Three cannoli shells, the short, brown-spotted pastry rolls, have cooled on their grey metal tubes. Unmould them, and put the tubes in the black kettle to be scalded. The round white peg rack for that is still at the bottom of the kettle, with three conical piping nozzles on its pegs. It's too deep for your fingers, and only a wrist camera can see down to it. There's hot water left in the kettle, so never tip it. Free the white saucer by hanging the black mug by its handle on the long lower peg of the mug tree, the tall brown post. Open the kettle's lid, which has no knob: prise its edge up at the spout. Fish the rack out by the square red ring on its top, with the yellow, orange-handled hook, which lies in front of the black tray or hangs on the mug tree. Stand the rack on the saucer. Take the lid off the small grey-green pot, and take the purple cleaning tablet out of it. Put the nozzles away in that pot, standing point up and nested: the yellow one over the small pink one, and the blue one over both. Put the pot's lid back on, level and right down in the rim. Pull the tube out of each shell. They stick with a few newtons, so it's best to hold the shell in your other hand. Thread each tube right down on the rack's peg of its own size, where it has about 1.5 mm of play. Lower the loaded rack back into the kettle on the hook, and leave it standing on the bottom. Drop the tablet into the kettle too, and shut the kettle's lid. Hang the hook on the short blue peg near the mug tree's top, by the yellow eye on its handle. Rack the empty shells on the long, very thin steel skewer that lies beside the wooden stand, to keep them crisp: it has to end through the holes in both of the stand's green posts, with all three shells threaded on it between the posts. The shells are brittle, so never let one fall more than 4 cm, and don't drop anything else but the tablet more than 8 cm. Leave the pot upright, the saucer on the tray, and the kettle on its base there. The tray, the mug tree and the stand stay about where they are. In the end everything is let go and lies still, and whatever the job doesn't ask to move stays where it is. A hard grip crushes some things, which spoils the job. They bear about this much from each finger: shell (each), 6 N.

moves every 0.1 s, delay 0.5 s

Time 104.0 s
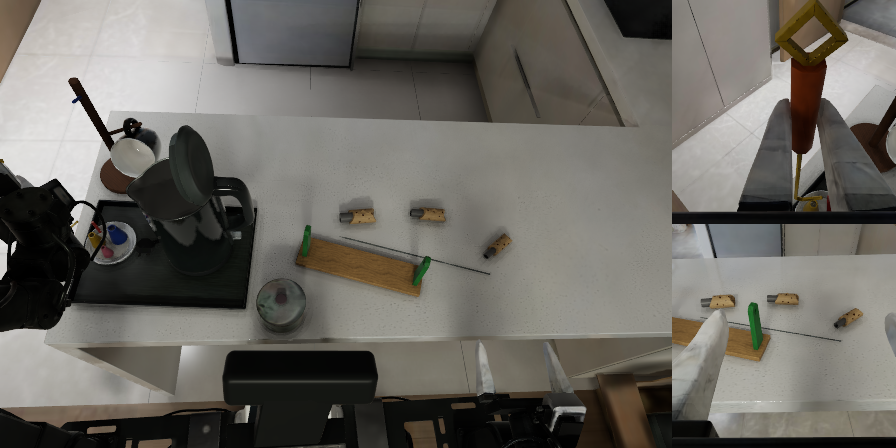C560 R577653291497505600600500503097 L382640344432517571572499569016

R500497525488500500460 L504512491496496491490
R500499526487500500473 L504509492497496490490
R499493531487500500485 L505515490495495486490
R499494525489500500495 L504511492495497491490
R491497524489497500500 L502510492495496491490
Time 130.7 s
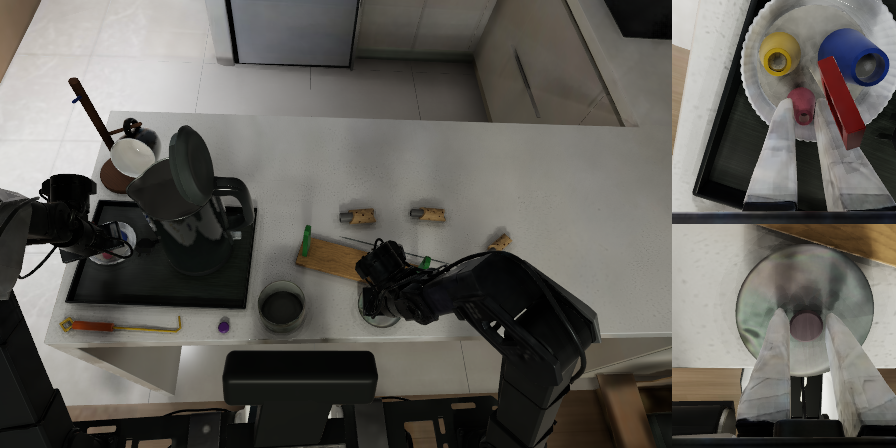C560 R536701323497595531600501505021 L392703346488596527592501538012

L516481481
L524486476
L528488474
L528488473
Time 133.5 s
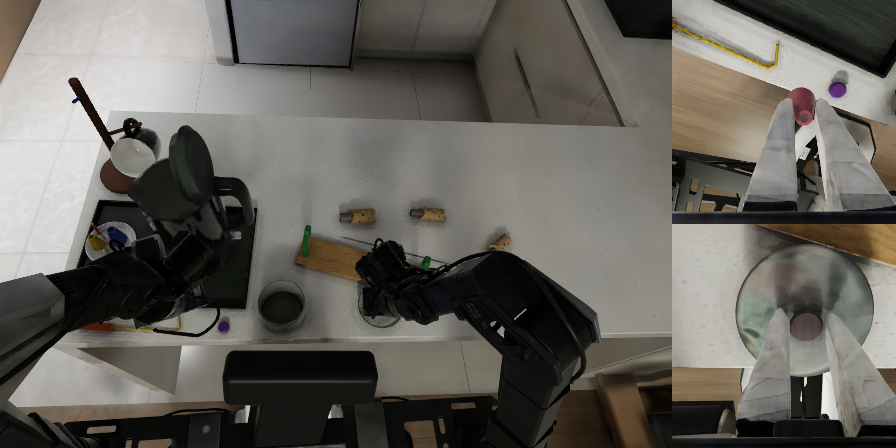C560 R536701323497595531600501505021 L445677311488595529592500540012

L527507505
L527506506
L532506507
L538508509
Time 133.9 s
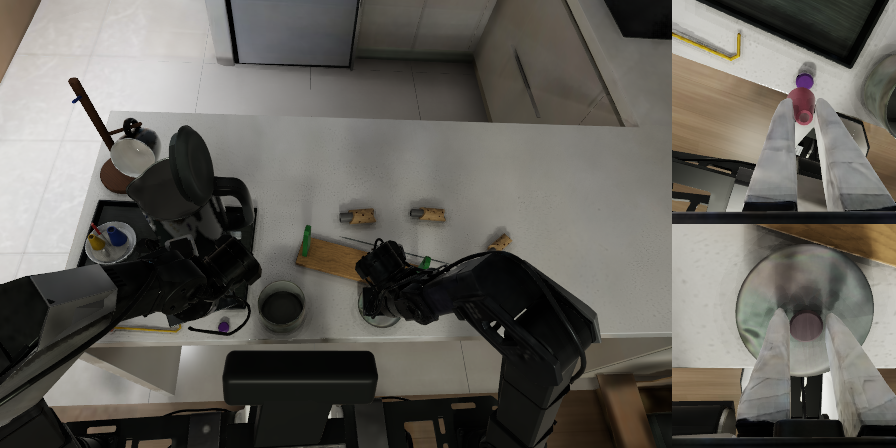C560 R536701323497595531600501505021 L456679313488595529592500539012

L527508505
L522505505
L520504505
L521503505
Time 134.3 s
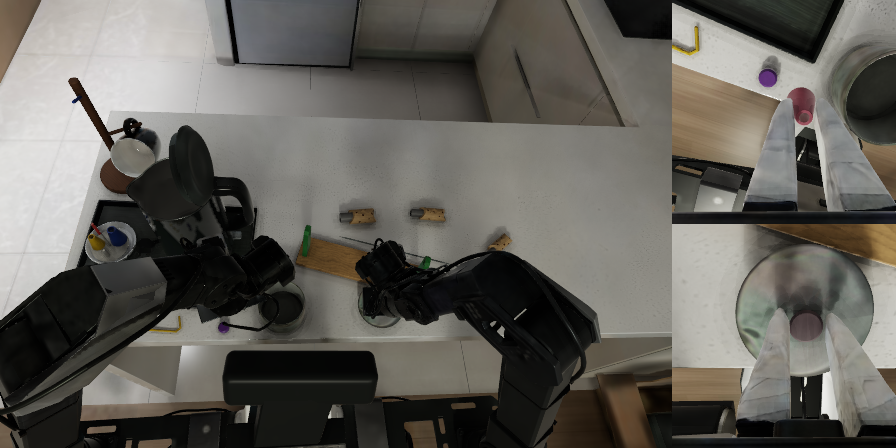C560 R536701323497595531600501505021 L468682316488595529592500539012

L517504503
L514503503
L512502503
L510501502
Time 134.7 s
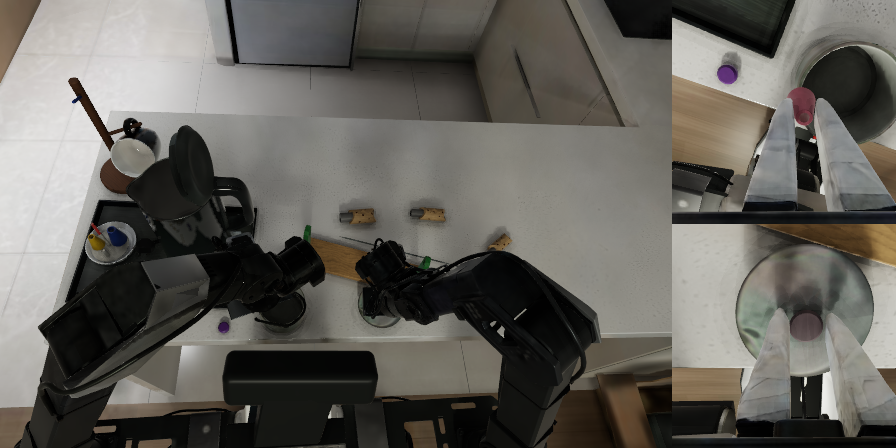C560 R536701323497595531600501505021 L477684318488595529592500539012

L509501501
L509501502
L510502502
L507501501
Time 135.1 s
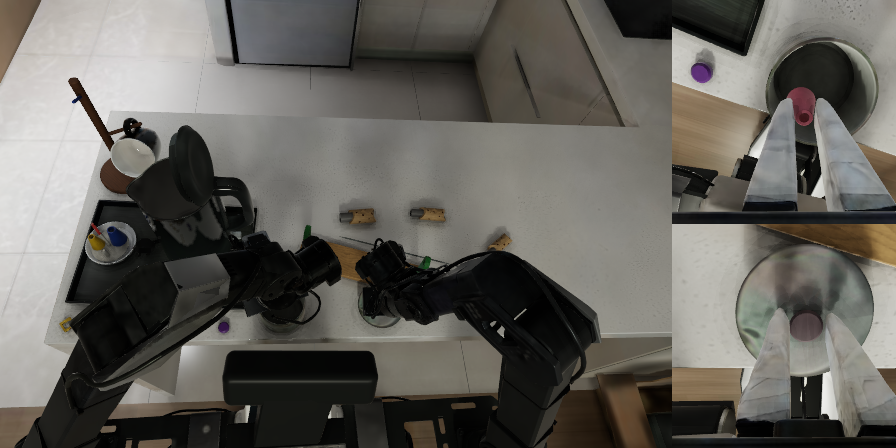C560 R536701323497595531600501505021 L482686319488595529592500539012

L504500500
hold
hold
hold
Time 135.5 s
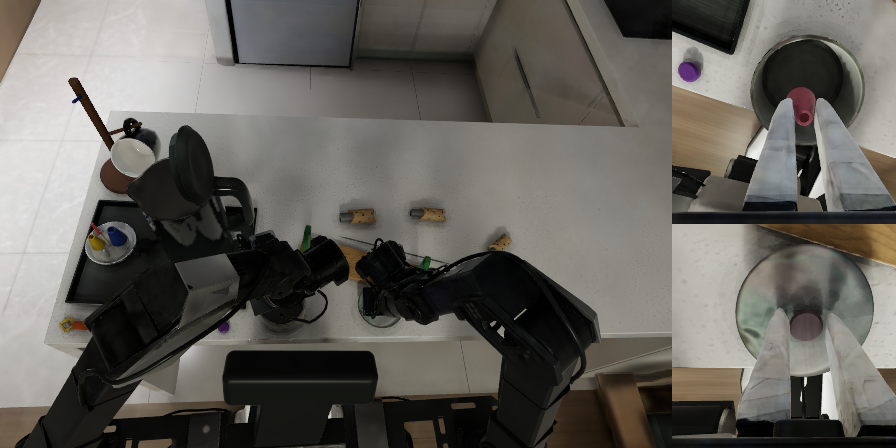C560 R536701323497595531600501505021 L484686320488595529592500539012

hold
hold
hold
hold
L500515500
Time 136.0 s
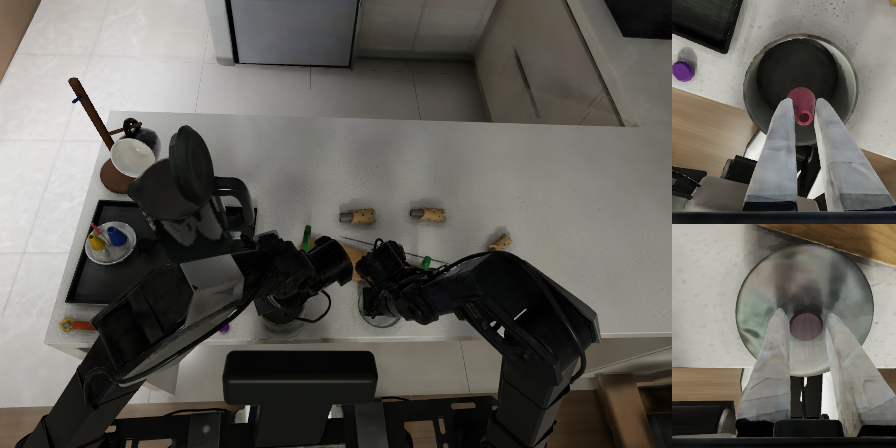C560 R536701323497595531600501505022 L485686320488595529592500538012

L500528500
L498534498
L497523497
L498516499
L499515500
L498515500
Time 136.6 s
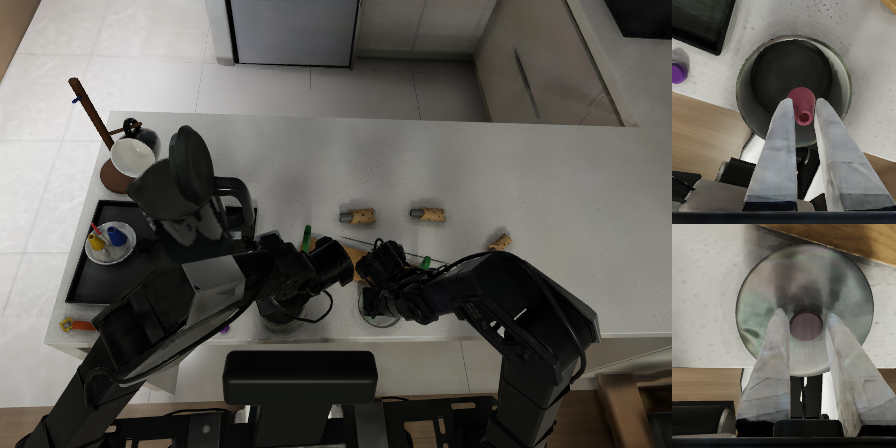C560 R536701323497595531600501505022 L486690320489595530592498538012

L496515499
L497512500
L498510500
L498508500
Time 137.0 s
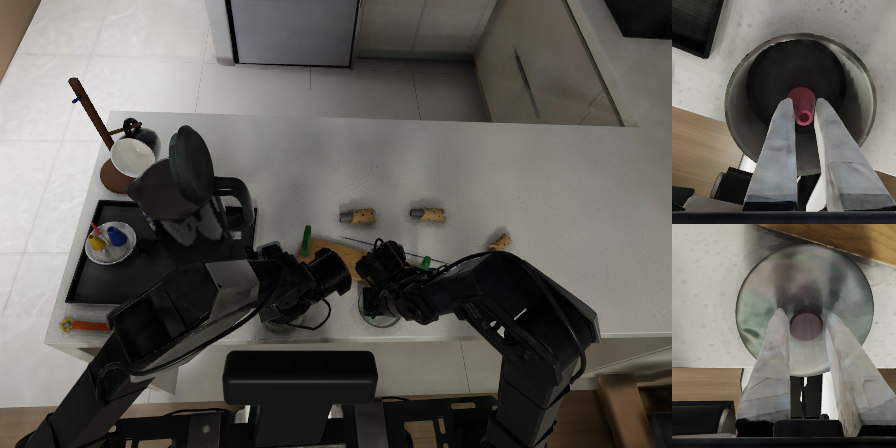C560 R536701323497595531600501505022 L486698320489595530592499539012

L498508500
L498508501
L498508501
L498505500
